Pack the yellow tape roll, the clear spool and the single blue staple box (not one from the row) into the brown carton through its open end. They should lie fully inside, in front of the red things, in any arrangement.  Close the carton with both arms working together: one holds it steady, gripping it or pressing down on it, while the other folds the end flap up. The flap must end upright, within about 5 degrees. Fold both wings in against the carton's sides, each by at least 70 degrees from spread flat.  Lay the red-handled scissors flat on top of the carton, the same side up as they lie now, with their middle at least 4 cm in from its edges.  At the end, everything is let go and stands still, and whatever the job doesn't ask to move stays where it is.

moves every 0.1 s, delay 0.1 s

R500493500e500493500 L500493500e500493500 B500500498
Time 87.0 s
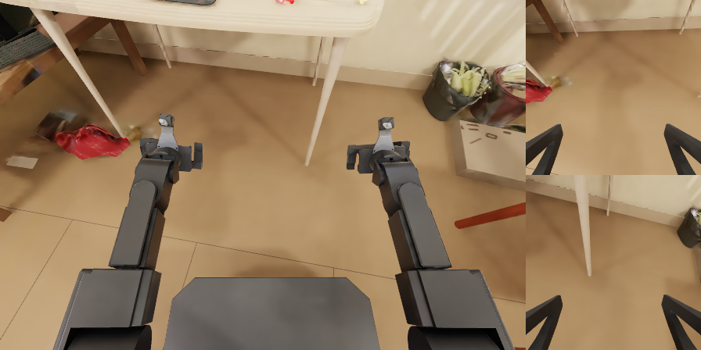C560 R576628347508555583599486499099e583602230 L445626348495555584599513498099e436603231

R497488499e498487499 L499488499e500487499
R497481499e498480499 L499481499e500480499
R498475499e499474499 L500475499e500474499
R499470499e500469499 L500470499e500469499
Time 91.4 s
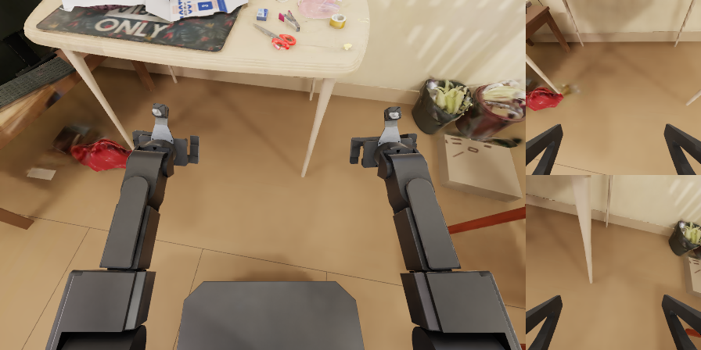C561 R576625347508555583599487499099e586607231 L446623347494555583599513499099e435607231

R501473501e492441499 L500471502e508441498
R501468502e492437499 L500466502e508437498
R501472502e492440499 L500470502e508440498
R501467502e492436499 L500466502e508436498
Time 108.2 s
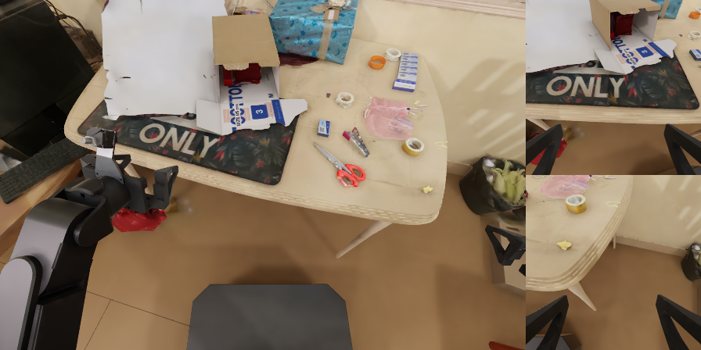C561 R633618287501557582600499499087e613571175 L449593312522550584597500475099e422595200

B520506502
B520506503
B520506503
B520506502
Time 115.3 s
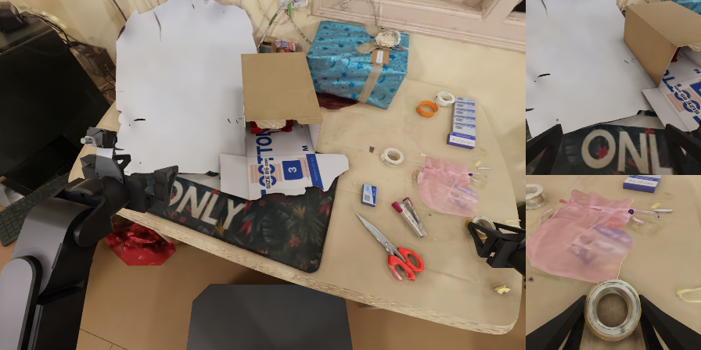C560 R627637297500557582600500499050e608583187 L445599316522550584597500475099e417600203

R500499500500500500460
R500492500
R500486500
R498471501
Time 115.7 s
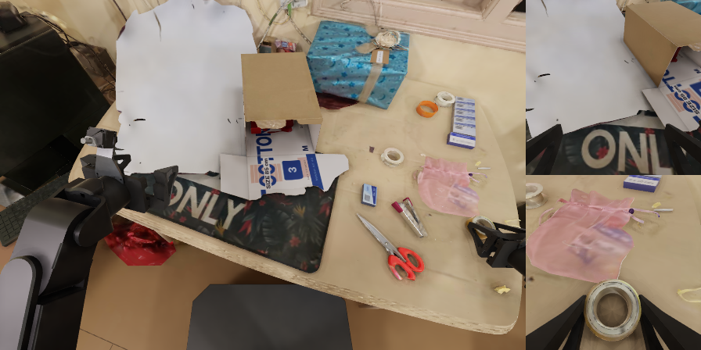C560 R627636297500557582600500500050e608583187 L445599316522550584597500475099e417600203

R499459501
R486461503503498499490
R473469506504496499490
R453481511506495500490
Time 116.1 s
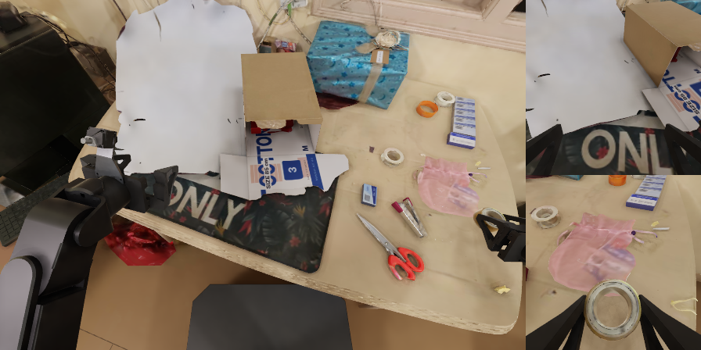C560 R623625299500556583600500500050e607583185 L445599316522550584597500475099e417600203

R439491513507494501490
R426497516507493503490
R427492521508493502490
R428489522509493502490
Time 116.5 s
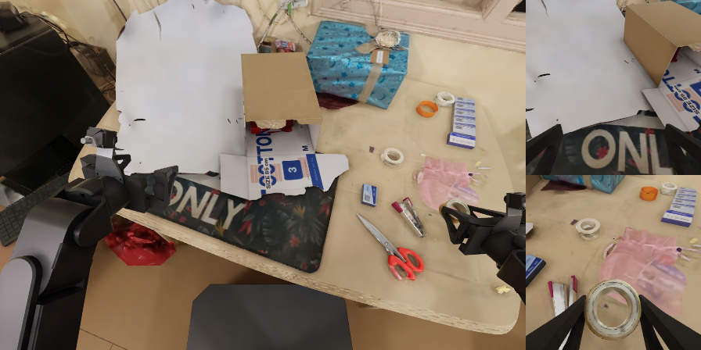C560 R601624303494551586600500507050e598589185 L445599316522550584597500475099e417600203

R427491520508493503490
R428492519508493503490
R429491520508494503490
R430492519508494503490
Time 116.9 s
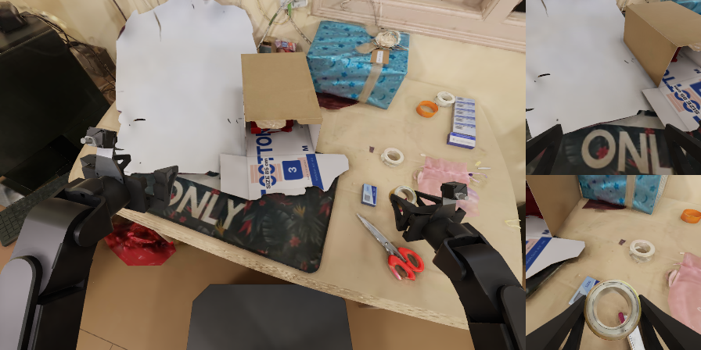C560 R574623311486542590599500516050e586598190 L445599316522550584597500475099e417600203

R429492519508493503490
R430496520507493503490
R432499522507494503490
R433506524504495503490
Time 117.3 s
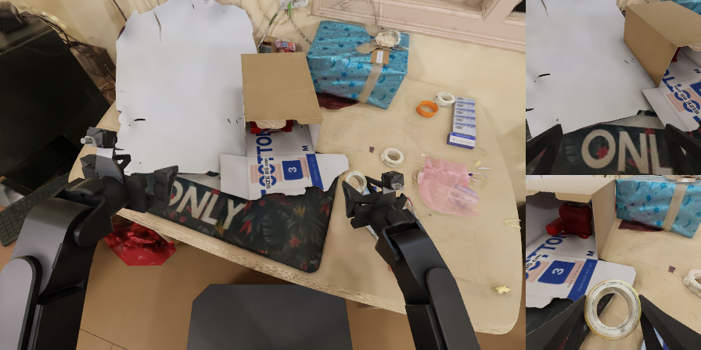C560 R547620319477531592597499524050e572605198 L445599316522550584597500475099e417600203

R434509525502496502490
R435511528503496502490
R435513530503496503490e477508542
R445516526501497502490e486506540
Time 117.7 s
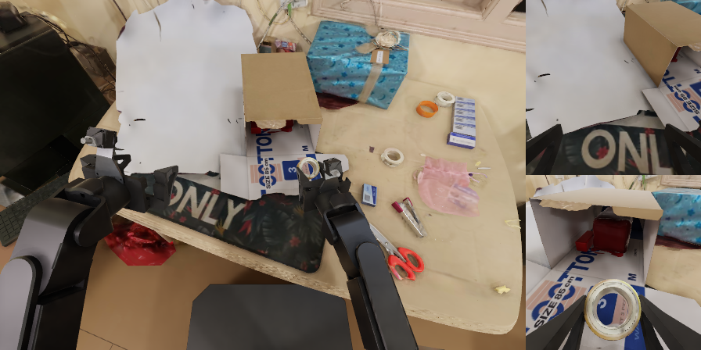C560 R522622330473524593596500528050e559610211 L445599316522550584597500475099e417600203

R451515521500495499490
R467512513
R477508508500499501490
R492505503e506500511
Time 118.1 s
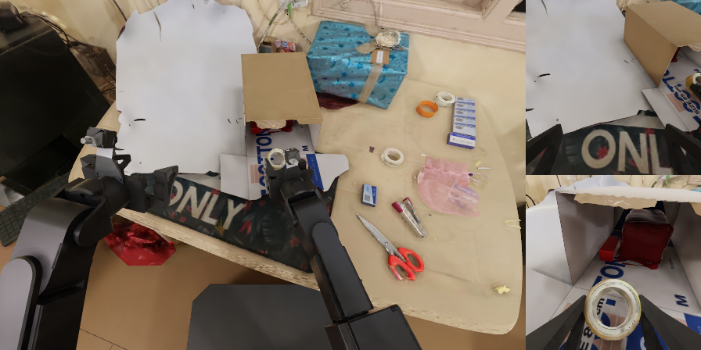C560 R506626338469522592595499532050e553612223 L445599316522550584597500475099e417600203

R497505500e511500508
R498501499
R506504500
R507504500
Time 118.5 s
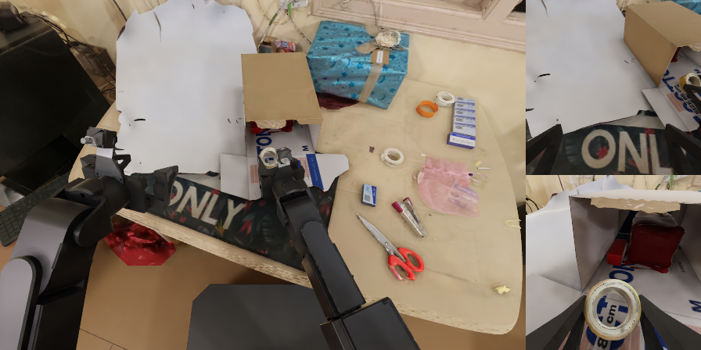C560 R502626338468521592595501532050e553612225 L445599316522550584597500475099e417600203

R507503500
R506502500
R503501500
hold
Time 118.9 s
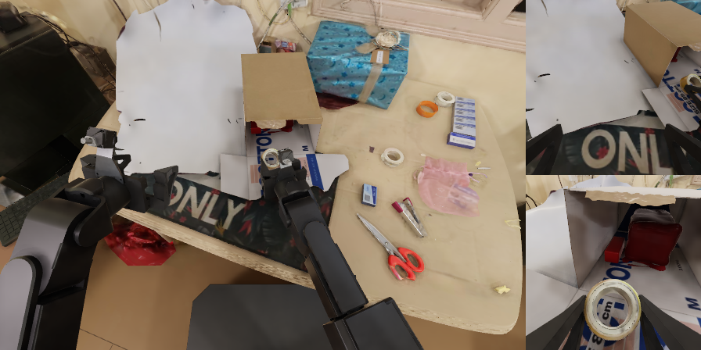C560 R503627338468522592595500532050e554612226 L445599316522550584597500475099e417600203

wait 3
R499500506
R497501513
R493501525
R490501532499500500490e502497539
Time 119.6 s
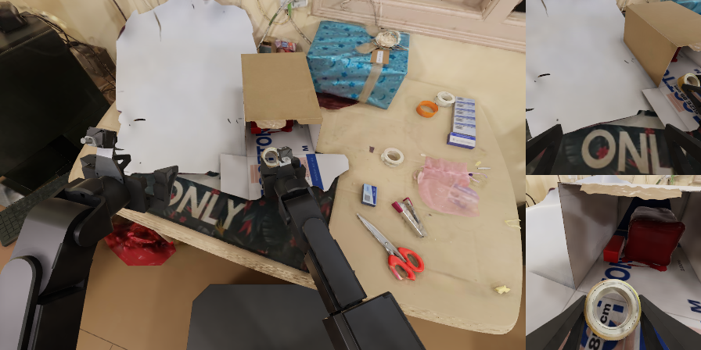C560 R503628341468522592594499533050e555612229 L445599316522550584597500475099e417600203

R489503534e502495543
R481501531501497499490
R488506522
R489507516
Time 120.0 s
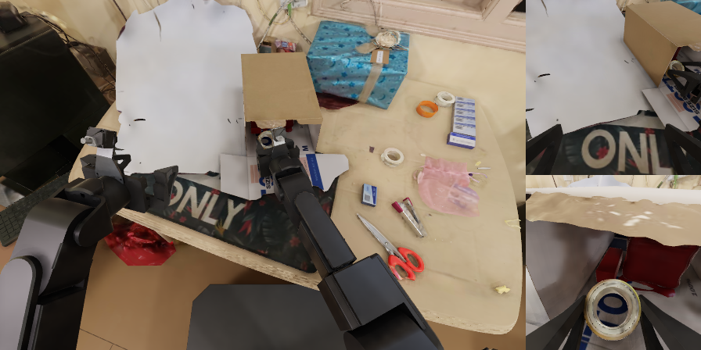C560 R501628354469522593595499532050e555611243 L445599316522550584597500475099e417600203

R491503507e500496514
R491498503e500497509
R490496498
R497499498
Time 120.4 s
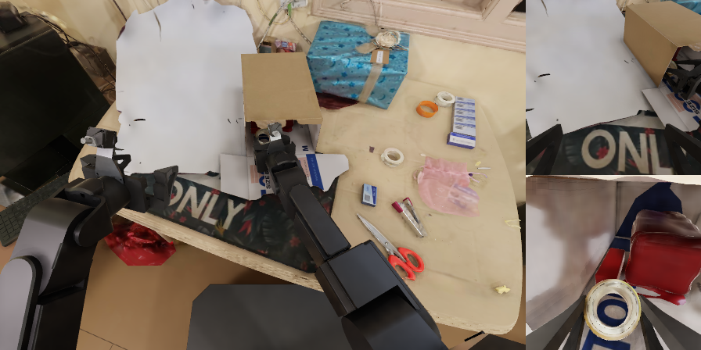C560 R499629358469523592595500532050e555610248 L445599316522550584597500475099e417600203

R497499499
R497499499
R497499499
R497499498
R497499499
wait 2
R500500499500500500514
R500500499500500500510
R500499500500500500509
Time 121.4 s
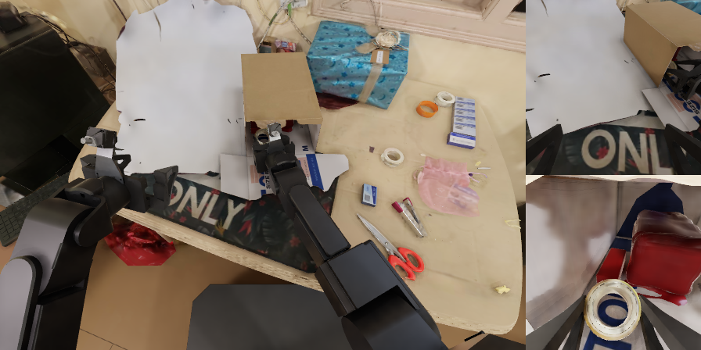C560 R498629358469522592595500532054e555610248 L445599316522550584597500475099e417600203

hold
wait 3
R501499494
R503498489
R507496473
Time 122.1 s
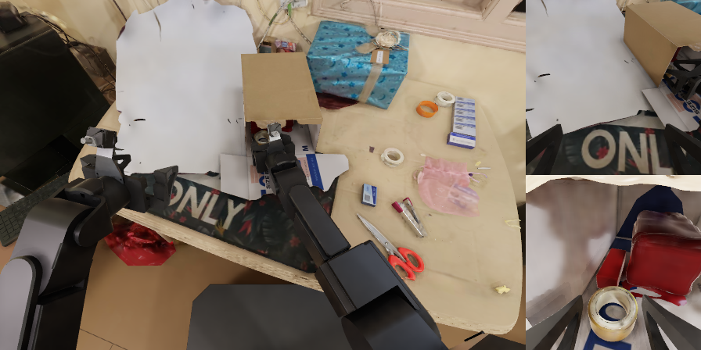C560 R498629357469522592595500532058e555610247 L445599316522550584597500475099e417600203

R512495461e522504467
R522494453e531503459
R525491452
R538485460497505501500
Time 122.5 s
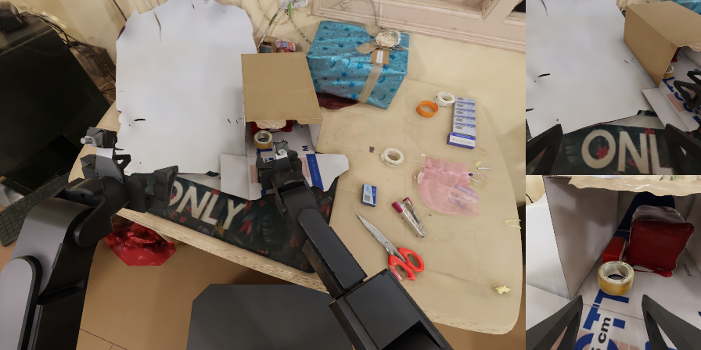C560 R503629343469523592595500532058e562611235 L445599316522550584597500475099e417600203

R547482467494508501500
R559477475495510501500
R568476478495511501500
R571479484493512501500
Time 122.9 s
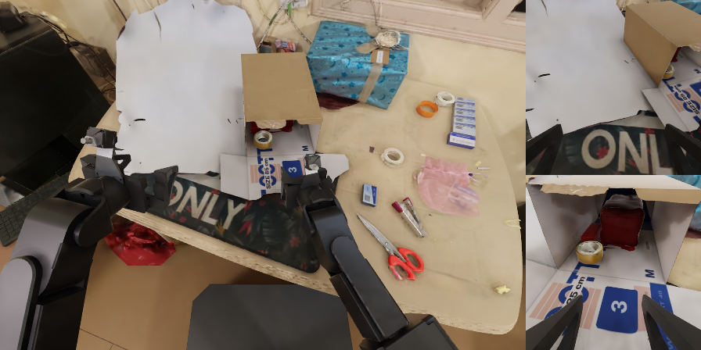C560 R521625330478533592597503523058e571610220 L445599316522550584597500475099e417600203

R570480490493513500500
R571480503491516500507
R570482510488518500507
R568482519489518500510
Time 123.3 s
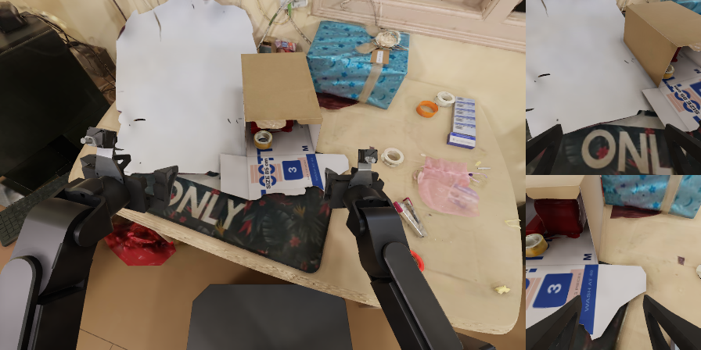C560 R547622326495549587600505503062e579608215 L445599316522550584597500475099e417600203

R567478529491517500507
R567480530490517499509
R566485528489517499506
R555495524491515499506
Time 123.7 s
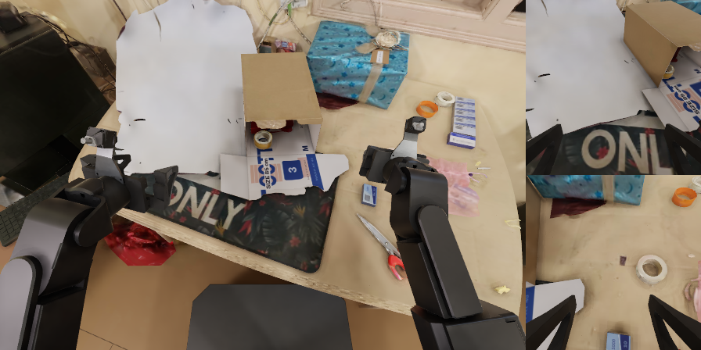C560 R571618334514565575598504478073e583608226 L445599316522550584597500475099e417600203

R546502522493513499500
R529519516495507500500
R520528514498503499500
R512527507
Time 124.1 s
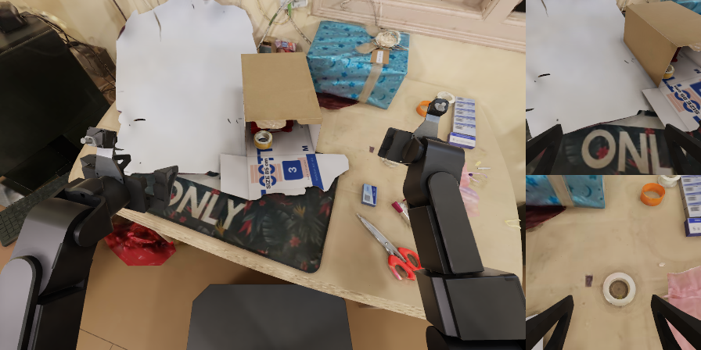C560 R585621342524570568594501466077e585606236 L445599316522550584597500475099e417600203

R509520504
R505506504
R504500503
R503496504
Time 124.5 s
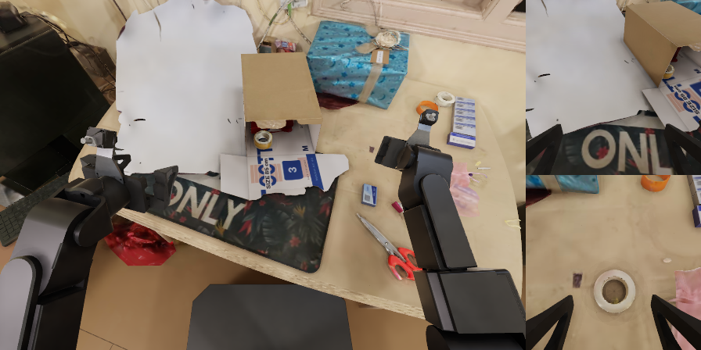C560 R587628343525571565594499465077e585606236 L445599316522550584597500475099e417600203

R503496503
R503496503
R502497502
R501497502
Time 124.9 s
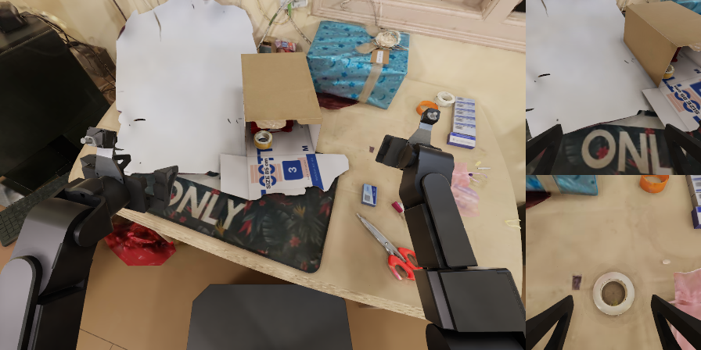C560 R587628343525571566594500465077e585606236 L445599316522550584597500475099e417600203

R501498501
hold
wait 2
R501504501
R502508502
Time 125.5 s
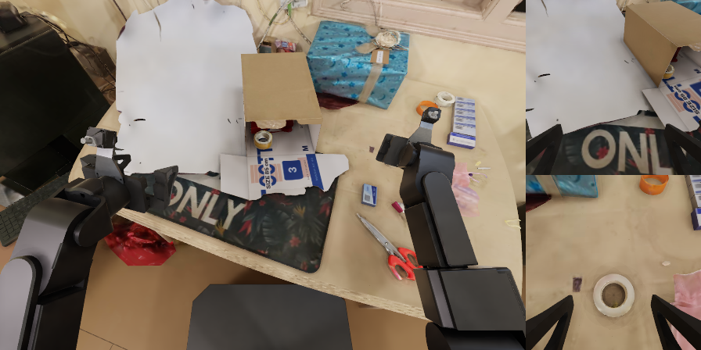C560 R588628344525571566594500465077e585606237 L445599316522550584597500475099e417600203

R503514502
R503518503500499500500
R502519504
R502519503
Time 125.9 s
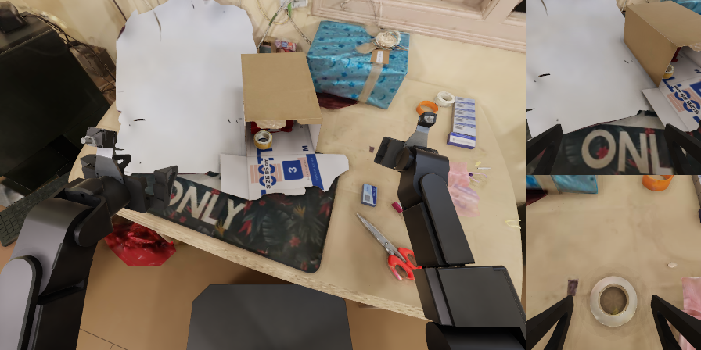C560 R589633345524570567594500466077e585606237 L445599316522550584597500475099e417600203

R501515504
R501512503
R500507502
R499503500
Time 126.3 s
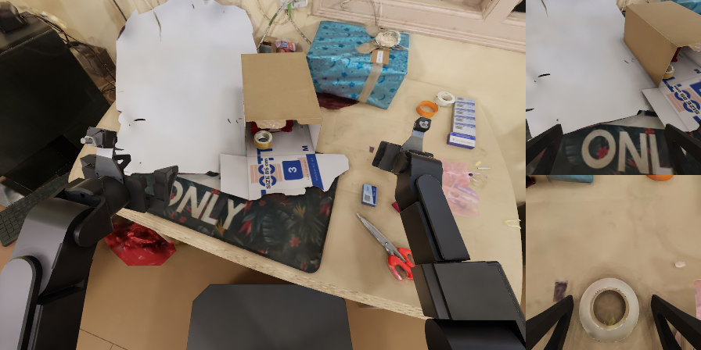C560 R590638346525570567594499466077e585606238 L445599316522550584597500475099e417600203

hold
R499499501
R499499501
R499499500
hold
R499499500
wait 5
R499499500500500500460
R499499500500500500460
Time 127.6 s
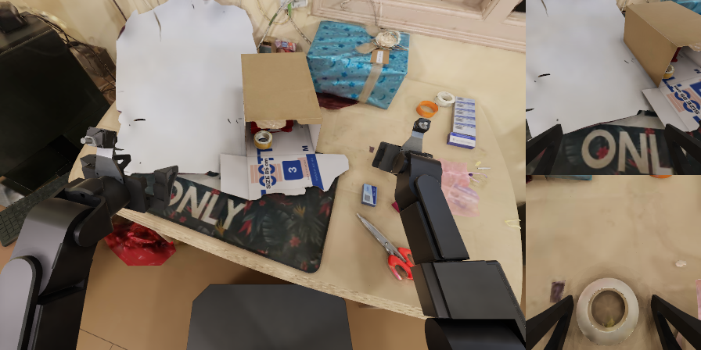C560 R590639347525570567594499465070e585606238 L445599316522550584597500475099e417600203

R499499500500500500460
R499499500500500500460
R499499500500500500460
R499499500500500500460
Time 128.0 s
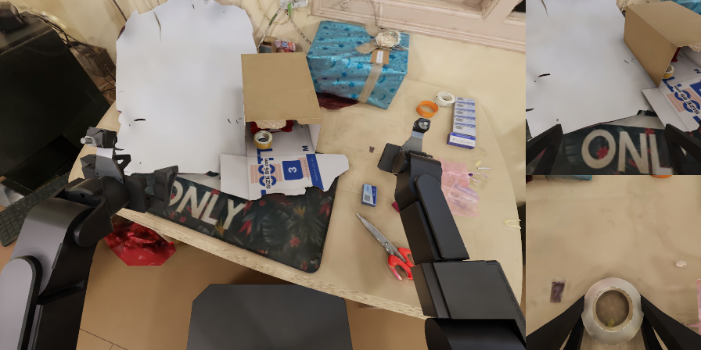C560 R590639347525570567594499465049e585606238 L445599316522550584597500475099e417600203

R499493500
R499487500
R499472500
R500460500
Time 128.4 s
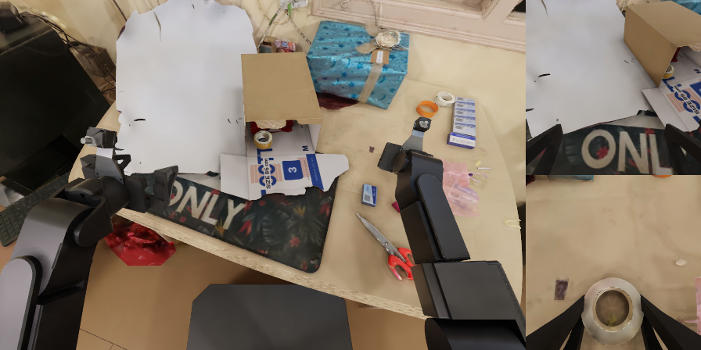C560 R589637346524572565594500465049e585606238 L445599316522550584597500475099e417600203

R491459495506498497490
R482464490511497496490
R464480474513495496490
R449496461514493496490
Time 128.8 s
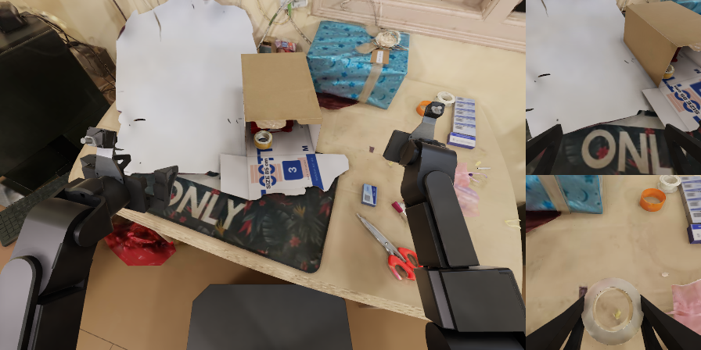C560 R586622344526563573594500466049e584607234 L445599316522550584597500475099e417600203

R435502456514491497490
R437499457515492496490
R436497467516493496490
R432502473515492497490
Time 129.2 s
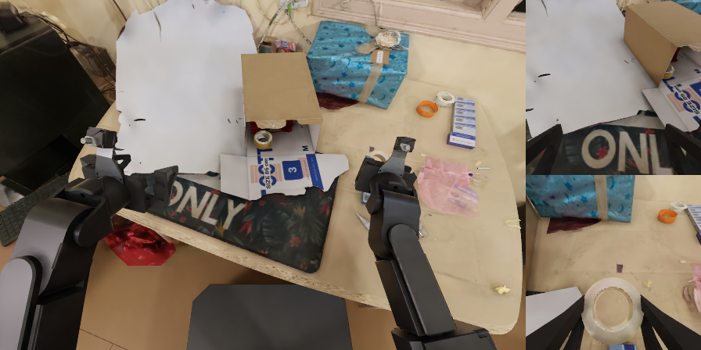C560 R564620330523541588597499475049e573609216 L445599316522550584597500475099e417600203

R428510490510493499490
R431519500503496499490
R432521513502497499490
R433516523504496499490e469504537
